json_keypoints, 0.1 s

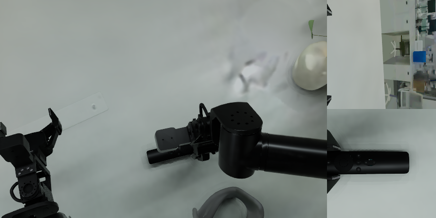R 332 -111 24, 1 18 -98, 97 -22 -3, 37. L 554 228 167, 94 -15 -30, -16 -99 -1, 107. Camera 212 37 1089, 22 -11 -97, -43 -90 0
{"right": {"points": [329.9, -131.8, 142.2, 303.9, -104.3, 24.8, 359.3, -117.0, 23.3]}, "left": {"points": [441.4, 245.4, 203.5, 544.4, 164.7, 166.7, 564.4, 290.5, 167.4]}}

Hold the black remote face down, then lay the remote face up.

{"right": {"points": [336.9, -144.9, 177.3, 319.3, -105.1, 65.1, 338.6, -109.3, 62.3]}, "left": {"points": [441.5, 246.1, 203.6, 544.4, 165.5, 166.6, 564.5, 291.3, 167.6]}}
